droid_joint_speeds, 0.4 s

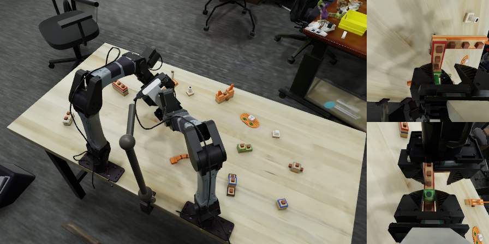R joints 50 97 62 -1 8 -27, 338 121 127, 61 53 -58, 79 -43 43, 31. L joints -6 94 80 -55 19 -68, 373 146 136, 30 -35 -89, 78 -45 44, 66. Camera -382 -345 1064, 56 29 -78, 47 -88 0

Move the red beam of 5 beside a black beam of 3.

[0.00, 0.00, -0.01, -0.01, 0.00, -0.01, 1.00, 0.01, 0.00, 0.00, 0.00, 0.01, 0.01, 0.30]
